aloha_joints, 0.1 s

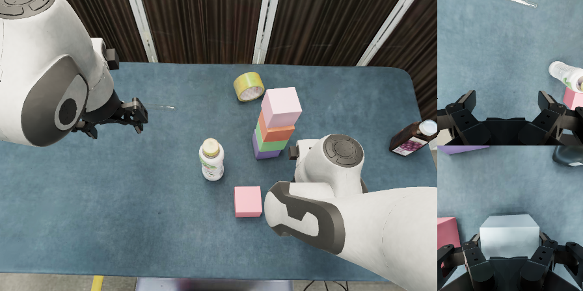R joints 3 6 -2 -156 1 162 -46, 403 -237 62, 0 0 -100, 5 -100 0, 65. L joints -23 -14 14 -132 4 119 -64, 468 193 306, -1 0 -100, 16 -99 0, 85. Camera 206 -26 869, 38 1 -92, 2 -100 0
[-0.395, -0.240, 0.251, -2.307, 0.067, 2.069, -1.123, 1.00, 0.059, 0.112, -0.032, -2.715, 0.012, 2.829, -0.808, 0.77]

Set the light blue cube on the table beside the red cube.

[-0.395, -0.240, 0.251, -2.307, 0.067, 2.069, -1.123, 1.00, 0.058, 0.148, -0.030, -2.688, 0.014, 2.823, -0.809, 0.30]
